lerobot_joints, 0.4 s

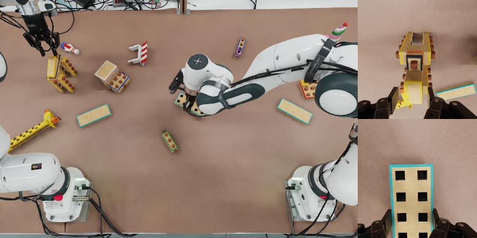R joints 30 34 24 -112 -20 144 6, 363 -28 33, -1 2 -100, 87 -48 -2, 64. L joints 6 25 0 -93 5 93 4, 544 614 200, -42 2 -91, 0 -100 -3, 50. Camera -89 23 1038, 35 1 -94, 0 -100 -1
{"right_j1.pos": 29.7, "right_j2.pos": 33.9, "right_j3.pos": 23.7, "right_j4.pos": -112.1, "right_j5.pos": -20.1, "right_j6.pos": 143.5, "right_j7.pos": 5.7, "right_grip.pos": 71, "left_j1.pos": 6.3, "left_j2.pos": 24.7, "left_j3.pos": -0.3, "left_j4.pos": -92.8, "left_j5.pos": 5.2, "left_j6.pos": 93.3, "left_j7.pos": 4.3, "left_grip.pos": 55}

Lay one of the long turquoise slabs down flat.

{"right_j1.pos": 30.3, "right_j2.pos": 33.8, "right_j3.pos": 23.2, "right_j4.pos": -111.6, "right_j5.pos": -21.2, "right_j6.pos": 143.1, "right_j7.pos": 6.5, "right_grip.pos": 25, "left_j1.pos": 6.3, "left_j2.pos": 24.7, "left_j3.pos": -0.3, "left_j4.pos": -92.8, "left_j5.pos": 5.2, "left_j6.pos": 93.3, "left_j7.pos": 4.3, "left_grip.pos": 55}
